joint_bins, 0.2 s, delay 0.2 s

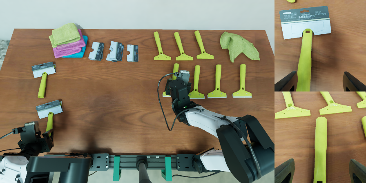R joints 24 93 30 25 28 19, 378 -173 84, 82 -16 -55, -17 -98 2, 65. L joints 85 68 31 -45 44 75, 122 423 101, 69 6 -72, 15 -99 5, 52. Camera 64 34 794, 34 -1 -94, 0 -100 1

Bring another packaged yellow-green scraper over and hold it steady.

128 128 128 128 128 128 177 128 128 128 127 128 129 141
